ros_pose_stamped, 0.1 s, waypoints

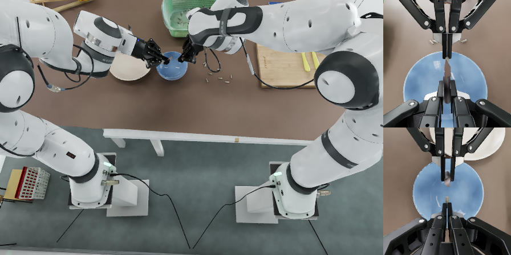R 423 63 93, -5 54 -84, 99 11 2, 4. L 416 127 88, 7 -76 -65, -100 -10 0, 11. Camera -199 -11 923, 37 2 -93, 5 -100 0
right_pose: {position: {x: 0.4229, y: 0.0626, z: 0.0927}, orientation: {x: -0.637, y: -0.717, z: -0.195, w: 0.205}}
right_gripper: {position: 0.0036}
left_pose: {position: {x: 0.4164, y: 0.1266, z: 0.0884}, orientation: {x: 0.672, y: -0.609, z: 0.310, w: 0.285}}
left_gripper: {position: 0.0108}

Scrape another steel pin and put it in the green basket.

right_pose: {position: {x: 0.4207, y: 0.0789, z: 0.1029}, orientation: {x: -0.640, y: -0.707, z: -0.203, w: 0.219}}
right_gripper: {position: 0.0000}
left_pose: {position: {x: 0.4165, y: 0.1267, z: 0.0880}, orientation: {x: 0.674, y: -0.608, z: 0.307, w: 0.284}}
left_gripper: {position: 0.0000}
